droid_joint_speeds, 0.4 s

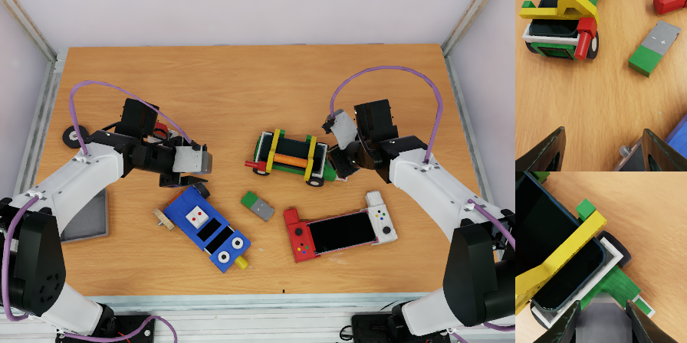R joints 12 95 61 -27 -10 -16, 380 -191 88, 42 27 -87, 53 -85 -1, 30. L joints -14 100 64 -32 40 75, 337 112 106, 12 -70 -71, -98 4 -20, 52. Camera 0 -3 863, 40 -1 -92, -1 -100 1

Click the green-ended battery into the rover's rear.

[0.00, 0.00, 0.00, 0.00, 0.00, 0.00, 0.83, -0.27, 0.42, 0.48, -0.42, -0.18, 0.35, 0.44]
